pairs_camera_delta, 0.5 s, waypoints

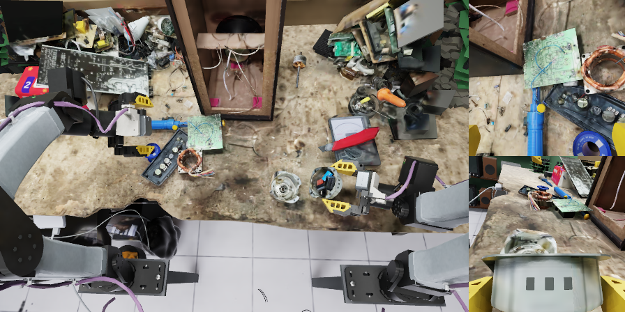R 229 69 665, -94 -20 27, 25 -95 19, 71. L -208 -72 679, 70 -1 71, 1 100 0, 92. Camera 726, -7 -41 -91

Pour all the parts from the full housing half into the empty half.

R: position x=+0 y=-2 z=+1 rotation rx=+0.5 ry=+0.4 rz=+0.1 grip=-11 | L: grip=+1
